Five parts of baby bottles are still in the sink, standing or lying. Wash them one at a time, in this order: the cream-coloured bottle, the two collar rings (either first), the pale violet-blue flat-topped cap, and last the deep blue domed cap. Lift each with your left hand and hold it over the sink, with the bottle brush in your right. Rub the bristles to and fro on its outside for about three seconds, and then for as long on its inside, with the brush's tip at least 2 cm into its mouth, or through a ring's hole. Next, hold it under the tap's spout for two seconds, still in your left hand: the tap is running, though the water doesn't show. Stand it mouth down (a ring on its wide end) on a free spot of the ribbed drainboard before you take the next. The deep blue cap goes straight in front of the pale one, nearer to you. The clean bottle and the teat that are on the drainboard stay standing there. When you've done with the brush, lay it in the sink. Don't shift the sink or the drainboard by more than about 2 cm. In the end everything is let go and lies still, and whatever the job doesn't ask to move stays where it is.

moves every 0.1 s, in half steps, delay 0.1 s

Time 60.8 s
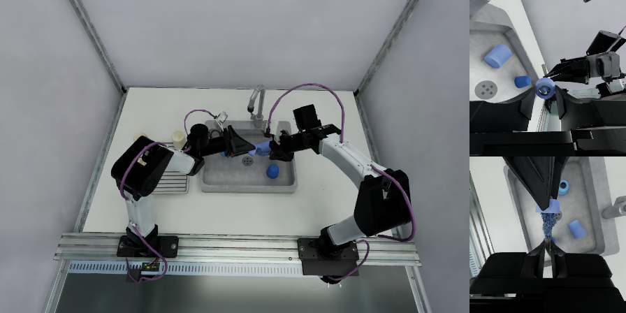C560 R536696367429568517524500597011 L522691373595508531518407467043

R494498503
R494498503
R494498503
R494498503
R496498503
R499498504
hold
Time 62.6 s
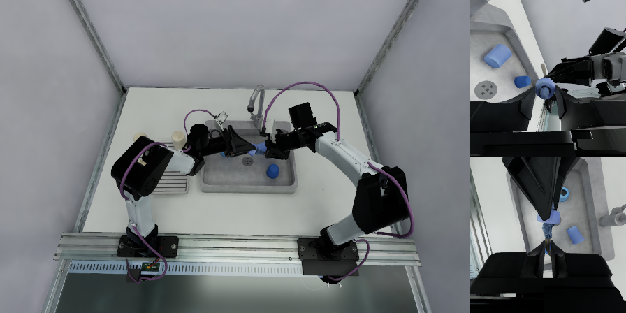C560 R532694368428567516520498598011 L522691373595507531518407467043

R524510475496506499490
R522510474496504499490
R505504485496502499490
R493502495496498499490
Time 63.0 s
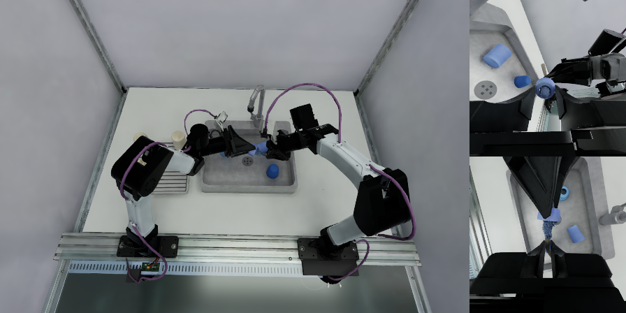C560 R533694368428567517520498598011 L522691373595507531518407467043

R489500496
R488498500498496500490
R500504490496500499490
R515506481496504499490
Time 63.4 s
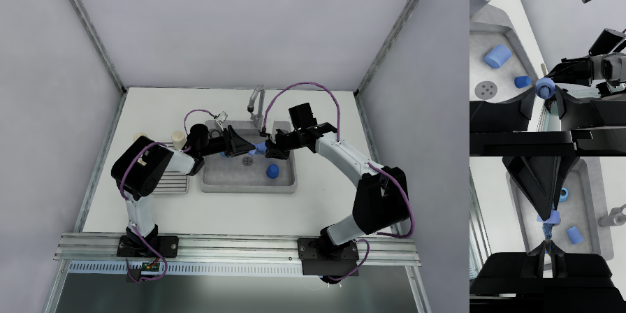C560 R532694369428567516520497598011 L522691374595507531518407467043

R522508476496504499490
R529512470494506499490
R518508475494504499490
R507506483496500499490
R493502493
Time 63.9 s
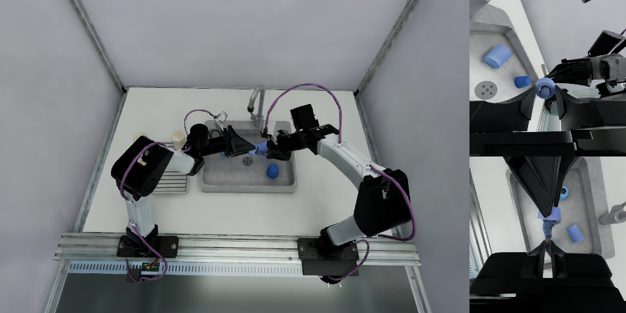C560 R533695368428567517521497598011 L522691373595507531518407467043

R482498499496496499490
R489500498
R497502494
R515506481496504499490
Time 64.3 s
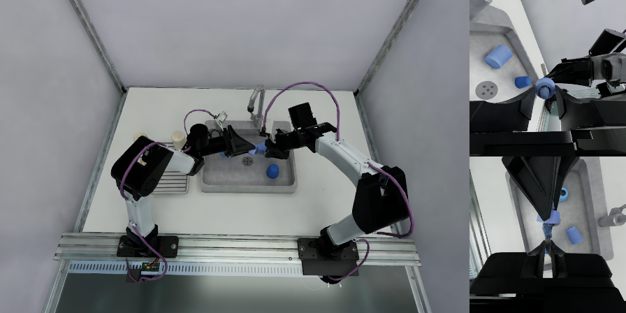C560 R532694369428567516520497598011 L522691374595507532518407467043

R526510473496506499490
R525510471494506499490
R521510472494504499490
R505504483496500499490
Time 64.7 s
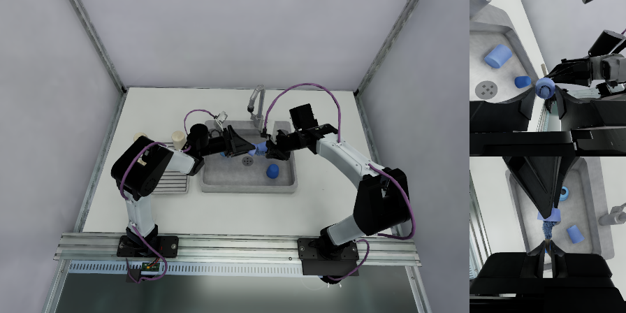C560 R533695368428567517521497598011 L522691374595507531518407467043

R493500493496498499490
R489500494
R487498498496496501490
R500502490496500499490
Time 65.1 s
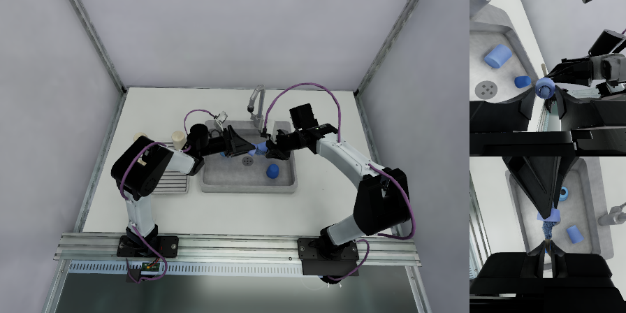C560 R532694369428567517520497598011 L522691374595507531518407467043

R515506483494504499490
R522508476494506499490
R529510470494506499490
R519506480496504499490
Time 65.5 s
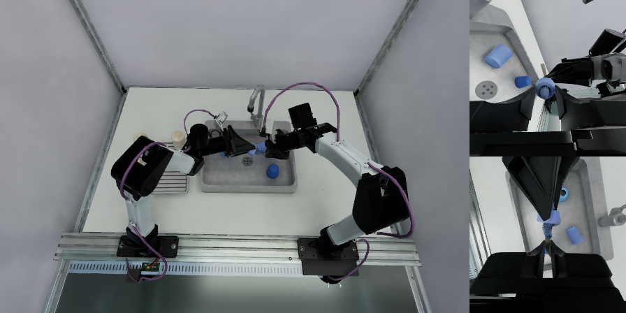C560 R532695368428567517520497598011 L522691374595508531518407467043

R509500496
hold
R504500497
R505502495
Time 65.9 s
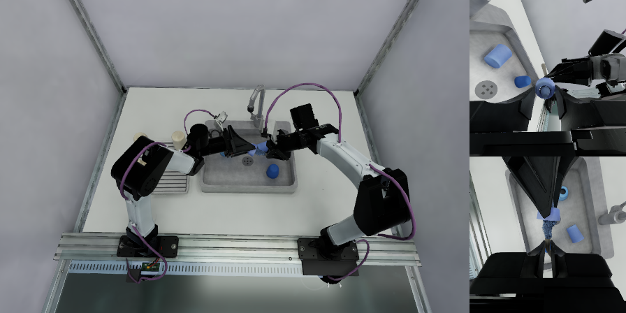C560 R533694368428567517521497598011 L522691374595508531518407467043

R505502495
R505502495
R505502495
R505502495
R505502495
R505502495
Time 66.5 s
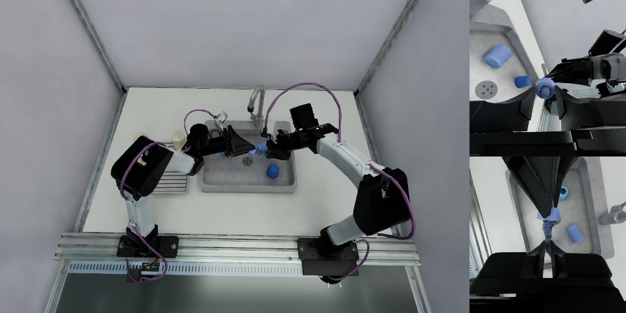C560 R533695368428568517521498598011 L522691374595508531518407467043

R504500497
hold
hold
R523506490498506500490
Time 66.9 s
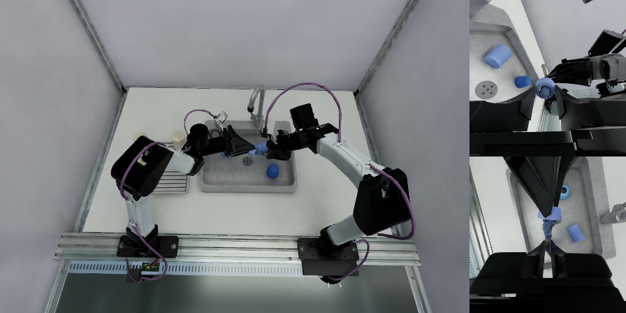C560 R533695368428568516521499598011 L522691374595508531518407467043

R543512480498510500490
R573528455493512495490
R591544427488512490490
R611536426484510480490 L499500527517494503490
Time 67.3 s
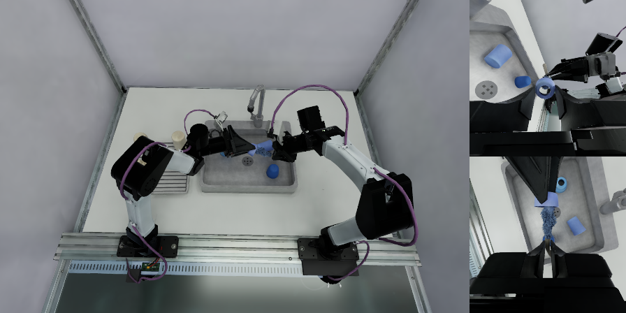C560 R540696366430569520527500596011 L522691374595508531518407467043

R625524435483510473490 L495502552532488509490
R640492465484512468490 L493502587547480512490
R651468483486514466490 L487506612553476515490
R652444508492514469490 L483508623551472513490
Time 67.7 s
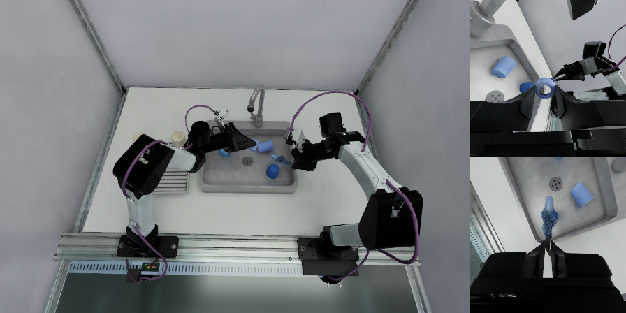C560 R559696360438576521537504593011 L523690380593505536522413455043

R648448512491516473490 L481506623547474514490
R620474503486512478490 L484504594536478510490
R593488496485508484490 L487500573530484507490
R551502487486500488490 L487500543517490505490
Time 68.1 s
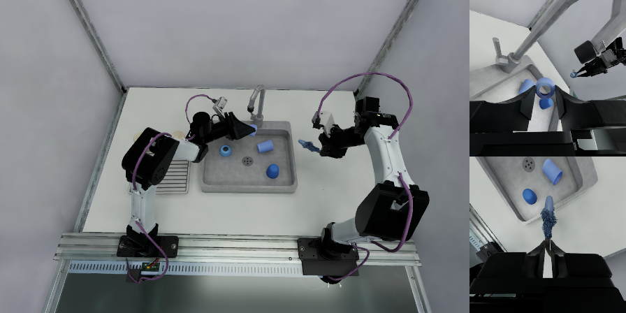C560 R582685367450581529549499587011 L522691397588501547533427441043

R526508485488496492490 L490502526511494502490
R509514484491496494490 L489500516506496501490
R508514486493496493490 L490500512504496501490
R508512490495498493490 L490500512
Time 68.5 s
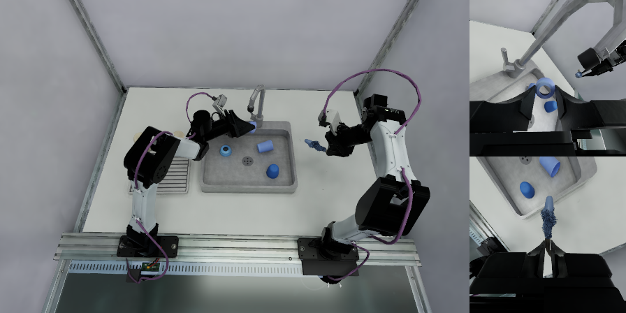C560 R584685366450582527549501587011 L522691399588501548535429438043

R508512490495498493490 L490500512
R506512491495498495490 L492500510
R503510493 L495500507
R501508496 L499500504
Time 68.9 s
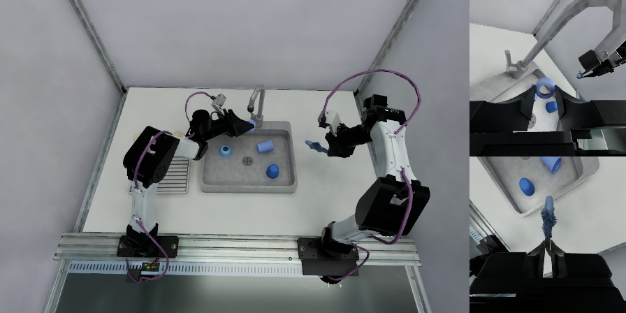C560 R585685365452584526548500588011 L521691400587501549536430438043

R499508496
R497506496
R497504496
R498504498
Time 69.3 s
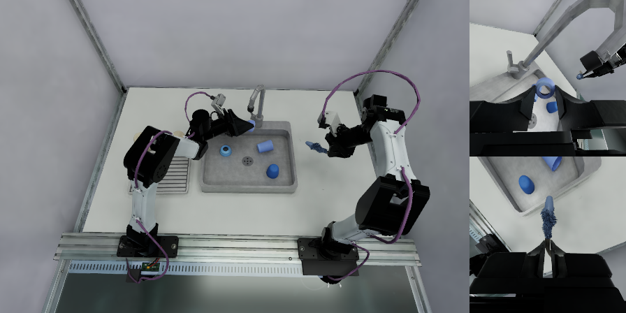C560 R585686365452584525548501588011 L521691401587501550536430438043

R497504496
R498504498
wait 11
L473522495496488513490
L443546490491476528490
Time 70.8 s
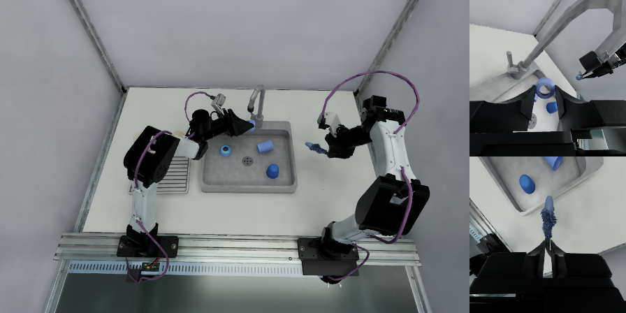C560 R585686364452584525548501588011 L521691401587501550536430438043

L398562461486464545490
L360562433480458558490
L337546415483458566490
L329540408484460570490
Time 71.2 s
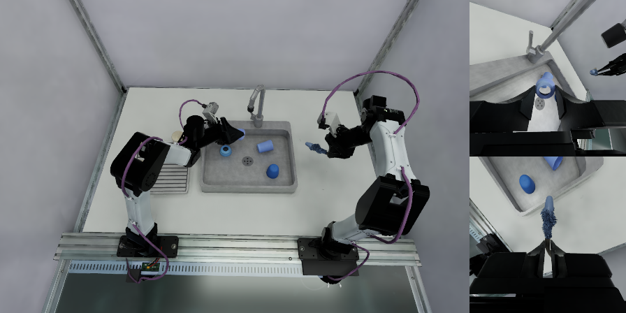C560 R585686364452584525548501588011 L508698395577519561557435449043

L326556403479464575490
L325580393471468578490
L324594389466472581490
L323598385464476582490
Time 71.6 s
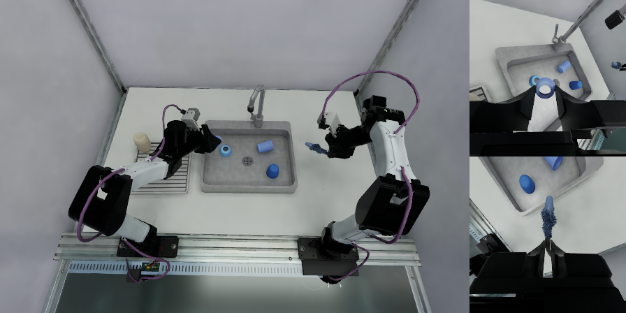C560 R585686364452584525548501588011 L485696385556539574581455462043

L330596390463480580490
L335594395463484576490
L354590412467486565490
L371586425471488556490
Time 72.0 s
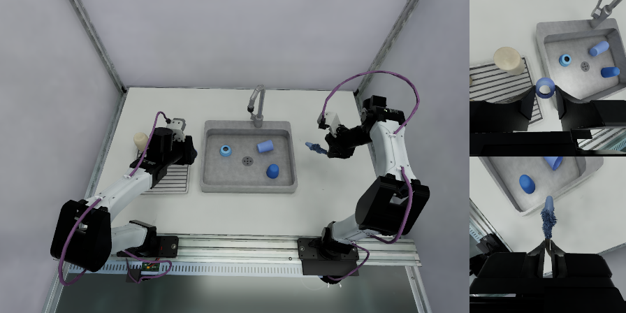C560 R585686365452584525548501588011 L459703374527561575596485477043

L406592437475492541490
L435594444477496529490
L460594448477500518490
L475590452478500512490
